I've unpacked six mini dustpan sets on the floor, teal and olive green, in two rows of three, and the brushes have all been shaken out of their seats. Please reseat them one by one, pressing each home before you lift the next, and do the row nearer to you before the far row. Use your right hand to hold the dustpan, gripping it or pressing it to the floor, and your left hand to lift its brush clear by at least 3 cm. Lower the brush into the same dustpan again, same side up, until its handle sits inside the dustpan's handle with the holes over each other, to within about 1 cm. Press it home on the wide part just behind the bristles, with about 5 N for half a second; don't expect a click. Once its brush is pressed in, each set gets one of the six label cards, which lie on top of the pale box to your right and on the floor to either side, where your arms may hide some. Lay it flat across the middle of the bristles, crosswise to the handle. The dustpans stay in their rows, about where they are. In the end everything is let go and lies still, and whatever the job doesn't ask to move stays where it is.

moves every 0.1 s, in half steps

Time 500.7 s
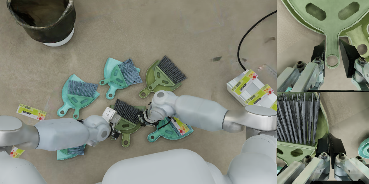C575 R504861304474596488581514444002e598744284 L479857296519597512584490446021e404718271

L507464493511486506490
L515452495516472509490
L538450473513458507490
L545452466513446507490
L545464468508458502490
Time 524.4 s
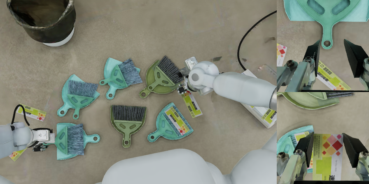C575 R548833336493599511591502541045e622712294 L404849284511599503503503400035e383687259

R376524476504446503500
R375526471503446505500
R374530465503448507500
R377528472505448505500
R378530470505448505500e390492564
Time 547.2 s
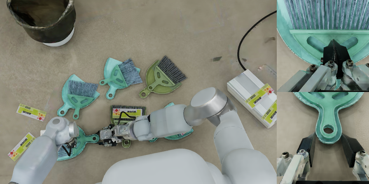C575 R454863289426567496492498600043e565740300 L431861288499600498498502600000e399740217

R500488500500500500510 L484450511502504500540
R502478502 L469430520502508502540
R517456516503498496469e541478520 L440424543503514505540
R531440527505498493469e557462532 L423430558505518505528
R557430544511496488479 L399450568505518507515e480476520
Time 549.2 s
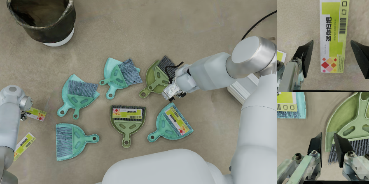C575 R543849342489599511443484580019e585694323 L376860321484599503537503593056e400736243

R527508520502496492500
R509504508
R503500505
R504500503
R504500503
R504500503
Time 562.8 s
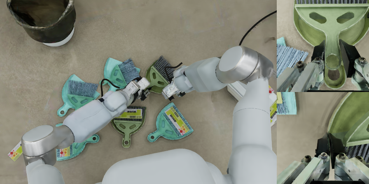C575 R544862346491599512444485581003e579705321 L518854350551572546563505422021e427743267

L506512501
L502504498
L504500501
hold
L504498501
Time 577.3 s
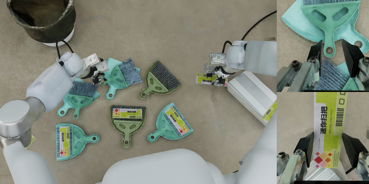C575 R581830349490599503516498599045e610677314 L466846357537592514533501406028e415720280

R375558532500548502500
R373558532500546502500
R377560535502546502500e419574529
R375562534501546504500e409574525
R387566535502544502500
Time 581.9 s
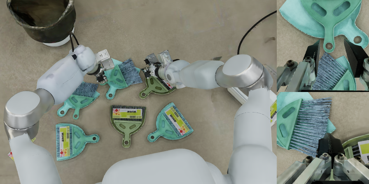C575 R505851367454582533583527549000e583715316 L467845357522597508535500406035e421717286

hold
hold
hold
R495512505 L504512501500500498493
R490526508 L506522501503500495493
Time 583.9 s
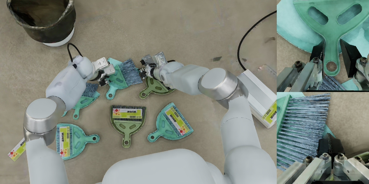C575 R501864372454582535583526549000e570728311 L470860358532594515534503406023e431728284

hold
hold
hold
R502502498
R502504498
R502504498
R502504498
R502504498
R502504498
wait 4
L496494497
L495486497504500501490
L489470496508494502490
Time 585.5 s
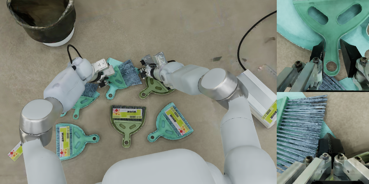C575 R501864372453581535583527549000e570728310 L469860357530594516535505407023e426727281

L489454496512488500490
L498450487514470501490
L505456474514454501490
L528464463513446498490
L538470463513440498490
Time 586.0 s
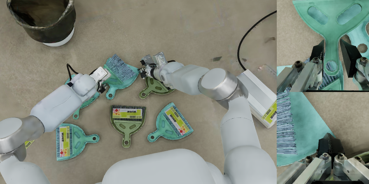C575 R501864371453581535583527549000e570728310 L465851353514592537568518429023e410728268

L554470472511442496490
L560474477507444497490
L547490491502462498490e536538491
L539504498500478498490e533516511
L505524507499488504490
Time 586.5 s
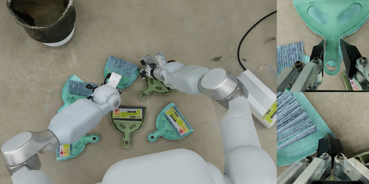C575 R501864371453581535583527549000e570728310 L474850348499591542589520459023e416739261

L500538508495498503490
L496534507e520488534
L494522511497498504490e511480537
L493504517
L497494516
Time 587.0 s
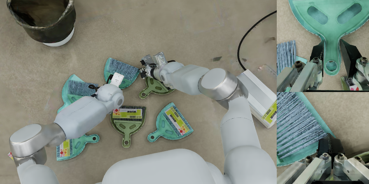C575 R501864371453581535583527549000e570728310 L475857348498592538589520458023e421739267

L496492511
L498492512
L498492512
L498494512
L498496508
L499498504
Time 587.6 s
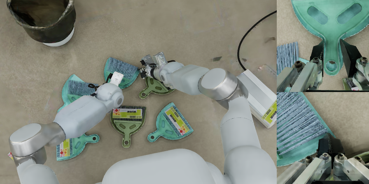C575 R501864371453581535583527549000e570728310 L474856349497592539589520459023e421738267

hold
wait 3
L500502500498500502490
L500506500495500503490
L498510500493500505506
L496514499491500506500e519478540
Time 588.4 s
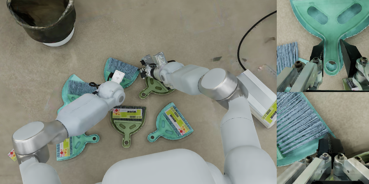C575 R501864371453581535583527549000e570728310 L475858348496593535589520458023e423738269

L496512501493500505500e514470544
L492504509
L494504501500500502514
hold
L500502498500500500496e501494506
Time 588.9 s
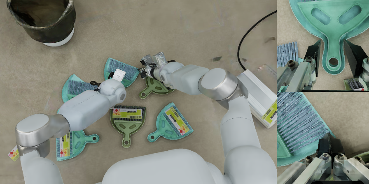C575 R501864371453581535583527549000e570728310 L474859349494594534588521458033e424735274

L500502498500500500490e501494506
L500500500500502500492
hold
hold
hold
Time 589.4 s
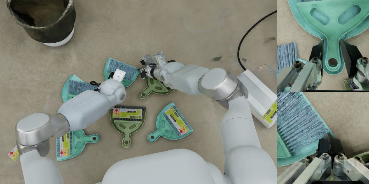C575 R501864371453581535583527549000e570728310 L474859349494594534588521458025e424734275

hold
hold
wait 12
L503498507
L504494513
L512496533498500498476
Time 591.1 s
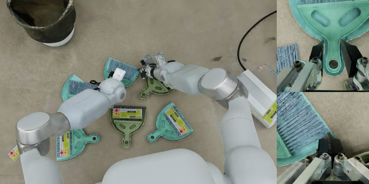C575 R501864371453581535583527549000e570728310 L475859351495594534588520457019e426733276

L521498549495500493476e538472546
L518504554496502489486e543468549
L505508556498504491500
L491514533
L495510515498500500500
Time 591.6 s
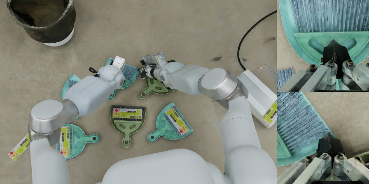C575 R501864371453581535583527549000e570728310 L479860361503595530589511455000e434729284

L497506504
L498502502
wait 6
L500502498
L500504498
L500506498
L501508496
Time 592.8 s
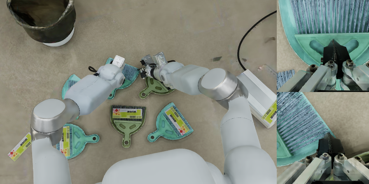C575 R501864371453581535583527549000e570728310 L479861361503595530589511455000e435729284

L501510494e506492509
L501510494e506490509
L496504501
L500500500
hold
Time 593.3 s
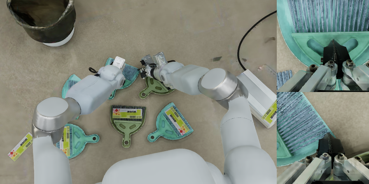C575 R501864372453581535583527549000e570728310 L479862361503595530589511455000e437729285

hold
hold
L500502500
L500504500
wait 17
R503492496 L499488496
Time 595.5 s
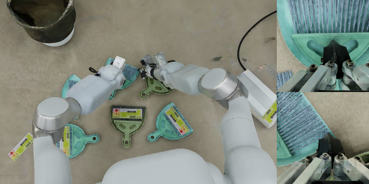C575 R501864371453582535583527549000e571727311 L479862361503595530589511455000e435728285

R507484495 L499476496
R524460491498502500540 L484444489500498498536
R536438491498506500540 L471418480502496498536
R563428482496514497540 L447420457502492498528
R578426466493518495528 L441430437501490496509e390440468
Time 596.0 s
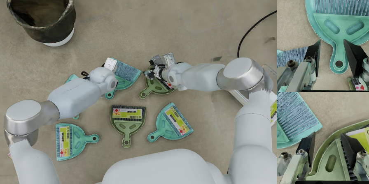C575 R514854366460584535588524541045e587715314 L469849353502595530591511461035e417721280

R594434457491522494515 L422456419501488496500e396444457
R598438458491524494507 L410472417504488499500
R605452453491526492500 L406490406502486498500
R608458458493528493500 L409498405501486496500
R611462457493528493500 L410504407501486496500
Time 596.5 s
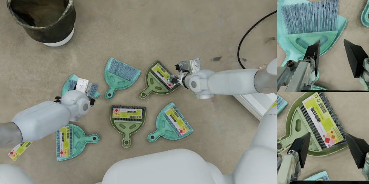C575 R544843355476590536597519517056e611700309 L445844332499594533596510473035e394712265

R614462457496528491500 L412506411500486498500
R612464459498528491500e578464446 L439504435500490498500
R612466457498528491500e573468441 L462502456500494498500
R612464459499530494500 L487500481
R612464461499530494500 L495500493
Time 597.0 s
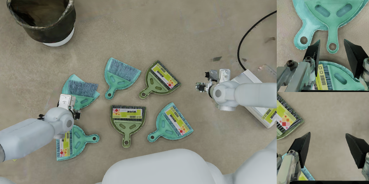C575 R575835343494592538599510490056e630691295 L432845319498594533597510480035e386708253

R616466460502530492500 L502498502
R616466462504530491500 L502496502
R616470458502530490500 L502496502
R618470460504530491500
R620478460506530491500
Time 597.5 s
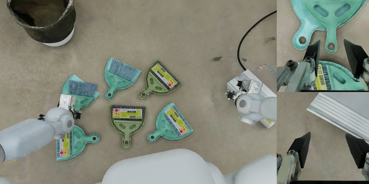C575 R607828332513591539593502463056e642684277 L433845319498594533597509480035e386708253

R620486459506530491500
R623496457508530491500
R625504453508530491500
R625512453508528489500
R622514459510526490500
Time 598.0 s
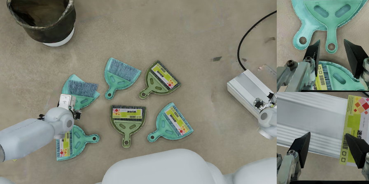C575 R637828321530587540580500440056e647681265 L433845319498594533597509480035e386708253

R590514469506520491500
R565508480504514493500
R527504497
R512502502
R501500504
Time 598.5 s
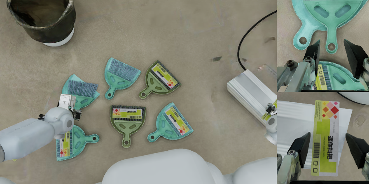C575 R648830317537585539575498434056e647681265 L433845319498594533597509480035e386708253

R501498506
R501498506
R501498506
R501500504
R501500504
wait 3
R498506502
R498514500
R497522495
R500526492
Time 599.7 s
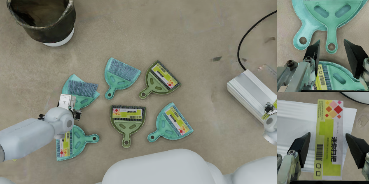C575 R647833318537584540575499434056e646683268 L433845319498594533597509480035e386708253

R501520494
R503512495
R503506495500500500495
R501504494500500500495
R502504492498500500492
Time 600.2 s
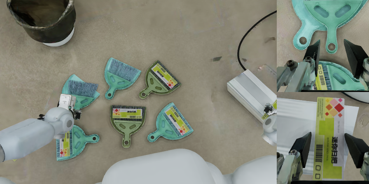C575 R648834318537584540575499433052e645684270 L433845319498594533597509480035e386708253

R499504494498500502492
R497504493498500502492
R497504493498500502492
R495504495498500502492
R495504497498500502492
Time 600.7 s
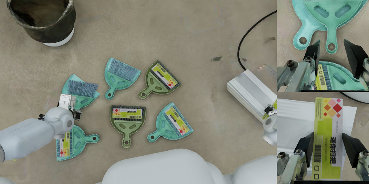C575 R648834318537584540574498433045e646684270 L433845319498594533597509480035e386708253

R495504497498498502495
R495504497498498502495
R493496496498498502506
R491486496
R468474506496492501500
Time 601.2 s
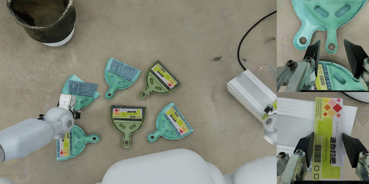C575 R647833317537585539576497435045e646683269 L433845319498594533597509480035e386708253

R446466516493484503500
R404468532489474504500
R382474540487466506500
R362480550488460508500
R366486549487460506500
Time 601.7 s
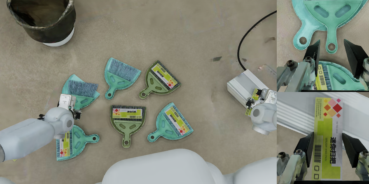C575 R621827324523590536591493459045e645681270 L433845319498594533597509480035e386708253

R364494549489460506500
R366496551491458506500
R369506545491458504500
R370512548495458505500
R375520547495458505500
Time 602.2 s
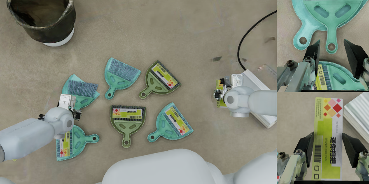C575 R587829335505594534600496497045e635685288 L433845319498594533597509480035e386708253

R379524545495460505500
R377524547497458505500
R377526545499458506500
R379526543501460506500
R382526542501460506500
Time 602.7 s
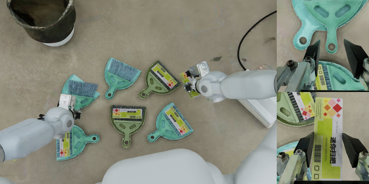C575 R554835346487594530593502536045e617692307 L433845319498594533597509480035e386708253

R382528542501458504500
R379528545505460505500
R379528545507460507500
R382530542507460507500
R385530545507462505500
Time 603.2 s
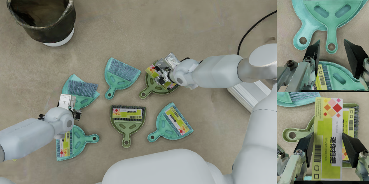C575 R521841357469591526573505569045e594700318 L433845319498594533597509480035e386708253

R386532543509462506500
R387538545511462506500
R389544543513464507500
R396546543513466507500
R404550540513468507500
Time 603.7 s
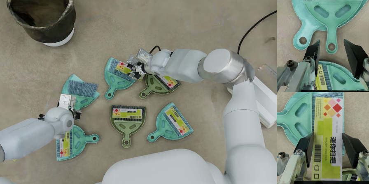C575 R490850366453586521544502590045e568712320 L433845319498594533597509480035e386708253

R436540536512480502500
R464530528508488500500
R489516516504494501500e482532480
R503508507e502516490
R506504499
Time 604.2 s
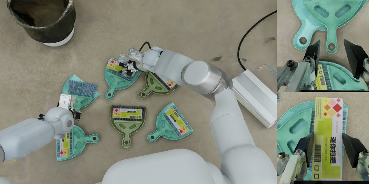C575 R482854371450584521535498594045e556721315 L433845319498594533597509480035e386708253

R504504499
R502504498
R503504496
R503502496
hold
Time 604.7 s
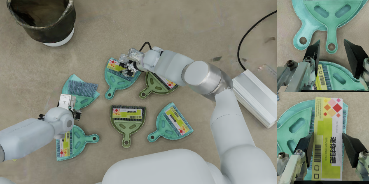C575 R482855371450584521536498593045e556722314 L433845319498594533597509480035e386708253

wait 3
R500508498500504500500
R500514498502508502500
R501524494501508504500
R501530496499510504500
R502524498500506502500
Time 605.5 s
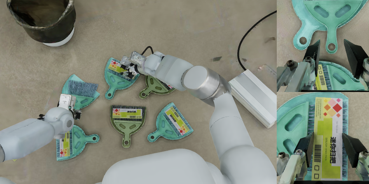C575 R483860370450583524542499591045e556726312 L433845319498594533597509480035e386708253

R496514499
R499504504502502500514
R497500504502500500511e505508495
R495498497500500502507e505506495
R500500502
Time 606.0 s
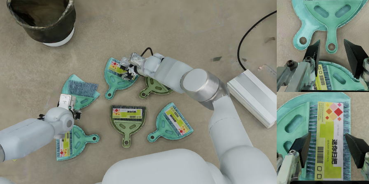C575 R482861370449583525543499590055e556728310 L433845319498594533597509480035e386708253

hold
hold
hold
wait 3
R498490498
R498478498
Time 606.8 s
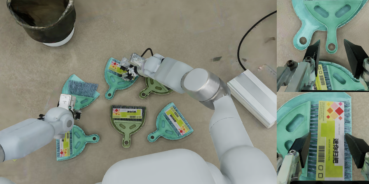C575 R482860369449583525543499590055e558727311 L433845319498594533597509480035e386708253

R489452486502502502460
R478432475503504505460
R451436437502504509460
R437446416504508511476
R427472394504508513490e529518487
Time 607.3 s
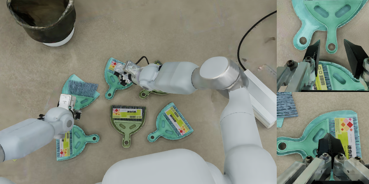C575 R474847359448578533549496587000e567719316 L433845319498594533597509480035e386708253

R426488392504508513500e513542474
R433510393504510513500
R438520402504510513500
R455522428500506508500
R474520454499502504500
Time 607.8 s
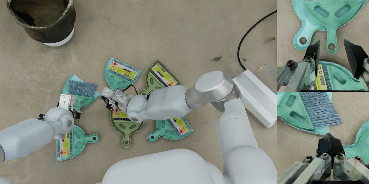C575 R459850337443572540555498583000e566730309 L433845319498594533597509480035e386708253

R492508488
R498504498e504512491
Re505508493
R505502503
R507502505
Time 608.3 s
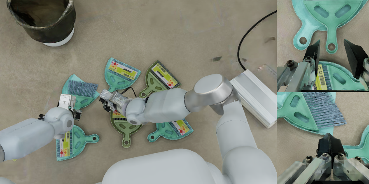C575 R458851336443572540556498583000e565732307 L433845319498594533597509480035e386708253

R505500505
R504500503
hold
hold
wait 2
R495508503500496500500 L500508502
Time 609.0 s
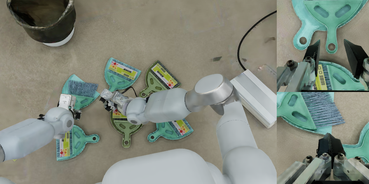C575 R459851337443572540555498583000e565732307 L432845320498594533597509480035e386709253

R491518506500490500500 L500516502498500500500
R485536515502478500500 L502534502496500497500
R480550518502468500500 L502546502495498495500
R489554524502474498500 L498552502497498495500
R493548525504480499500e454532466 L497552504496498497500
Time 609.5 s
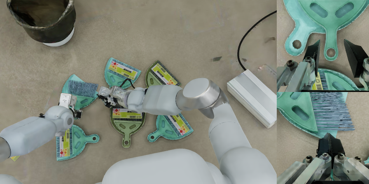C575 R454860339435571526536498593000e556735305 L433854321501595531598505480035e390713256

R498536512502488498500e472530468 L498544502
R502526509 L500534502
R499514504 L500522500
R496508497 L500514498
R499506496 L500506498e502508492
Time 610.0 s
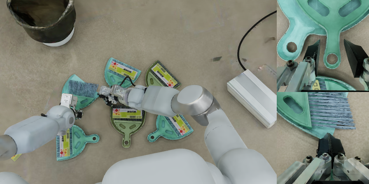C575 R454865341434571525534498594000e552739300 L433860322501595530598505481035e393716258

R497504495 L502504498
R499504496 L500502498500500498465
R499504494 L499502496500500500465
R499502494 L498502498500500500477
R499502494 L500502498498500500478
